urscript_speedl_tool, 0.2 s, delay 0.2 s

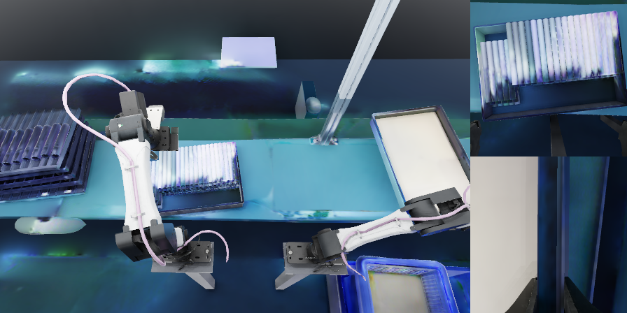R 810 1021 348, 45 77 45, 13 45 -89, 13. L -244 679 460, 1 88 47, 100 -1 1, 90. Camera 1155, -2 86 51, 100 2 0

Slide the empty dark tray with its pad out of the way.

speedl(in_tool([-0.079, 0.046, 0.026, -0.25, -0.23, 0.04]), a=5) # right
rq_move(255) # right
speedl(in_tool([0.000, 0.000, 0.000, 0.00, 0.00, 0.00]), a=5) # left
rq_move(0) # left
